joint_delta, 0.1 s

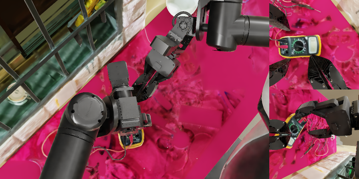R joints -14 -32 36 -104 -3 21 59, 358 11 80, 0 82 -58, 100 0 0, 0. L joints -57 37 -77 -101 130 62 71, 324 83 60, 6 -6 -100, -62 -79 1, 76. Camera 170 220 978, 22 -24 -94, -74 -67 0

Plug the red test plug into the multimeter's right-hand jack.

R498505504505503498496500 L498530492455477481473489
